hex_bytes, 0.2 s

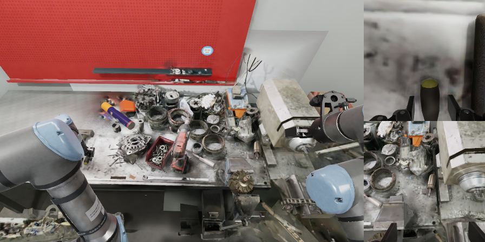R 410 518 406, 3 86 51, 100 -1 -4, 87. L -517 939 563, -1 100 0, -100 -1 -2, 46. Camera 959, 1 74 67, 100 -1 0

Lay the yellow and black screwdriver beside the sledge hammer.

8008008008008008000188008008007FB7FB7ECEFC
